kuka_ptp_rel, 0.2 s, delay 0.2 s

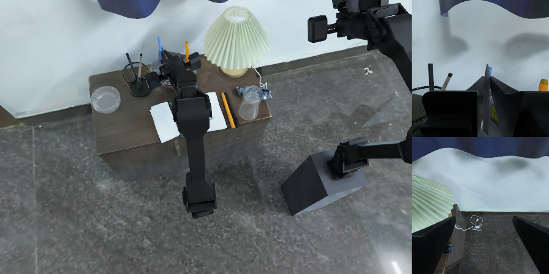R joints 0 70 75 -44 1 -1, 353 -232 284, 77 -2 -64, 0 -100 2, 86. L joints -8 117 39 82 -20 -2, 483 227 133, 97 22 7, 22 -97 5, 7. Camera -165 266 900, 39 -11 -91, -26 -97 1

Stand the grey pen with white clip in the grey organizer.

L: PTP_REL {A1 -0.02, A2 -0.31, A3 0.01, A4 -0.75, A5 -0.08, A6 0.14}
L: GRIP(22.2)
